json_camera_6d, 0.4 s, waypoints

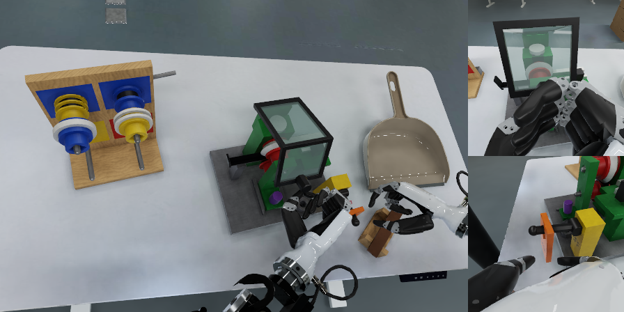R 295 121 734, -94 22 25, -9 -89 46, 29, tips -33 99 196, -38 152 215, -44 110 161, -64 116 153, -85 122 146. L 126 65 637, -20 -59 78, 98 -4 22, 0, tips 40 119 192, 43 156 203, 46 120 151, 68 124 144, 89 128 137. Camera 762, 18 -40 -90
{"right": {"position": [0.295, 0.121, 0.734], "rotation": [-0.325, -0.408, -0.853, -0.086, -0.886, 0.456], "gripper": 0.029, "thumb": [-0.033, 0.099, 0.196], "index": [-0.038, 0.152, 0.215], "middle": [-0.044, 0.110, 0.161], "ring": [-0.064, 0.116, 0.153], "little": [-0.085, 0.122, 0.146]}, "left": {"position": [0.126, 0.065, 0.637], "rotation": [0.095, -0.803, -0.588, 0.975, -0.043, 0.216], "gripper": 0.000, "thumb": [0.040, 0.119, 0.192], "index": [0.043, 0.156, 0.203], "middle": [0.046, 0.120, 0.151], "ring": [0.068, 0.124, 0.144], "little": [0.089, 0.128, 0.137]}}

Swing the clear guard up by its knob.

{"right": {"position": [0.295, 0.121, 0.734], "rotation": [-0.325, -0.407, -0.853, -0.087, -0.886, 0.456], "gripper": 0.033, "thumb": [-0.033, 0.100, 0.196], "index": [-0.038, 0.152, 0.215], "middle": [-0.044, 0.110, 0.161], "ring": [-0.064, 0.116, 0.153], "little": [-0.085, 0.122, 0.146]}, "left": {"position": [0.131, 0.052, 0.611], "rotation": [0.106, -0.761, -0.640, 0.976, -0.045, 0.215], "gripper": 0.000, "thumb": [0.040, 0.119, 0.192], "index": [0.043, 0.155, 0.203], "middle": [0.046, 0.120, 0.151], "ring": [0.068, 0.124, 0.144], "little": [0.089, 0.128, 0.137]}}
